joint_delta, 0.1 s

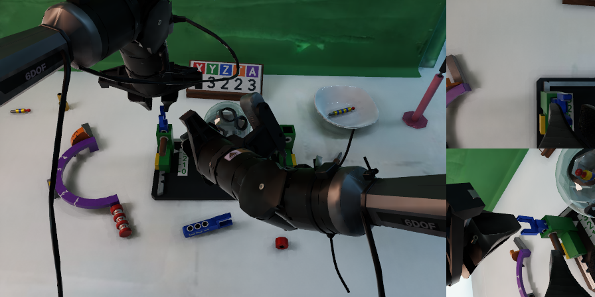R joints 49 112 -67 55 -20 28, 398 64 117, 75 44 -49, -25 -50 -83, 27. L joints -25 118 -104 12 60 -31, 473 128 138, 39 2 -92, 3 -100 -1, 18. Camera 17 30 537, 67 -1 -75, 1 -100 3

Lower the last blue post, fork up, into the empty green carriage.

R444460530442634605501 L501496501495498504501
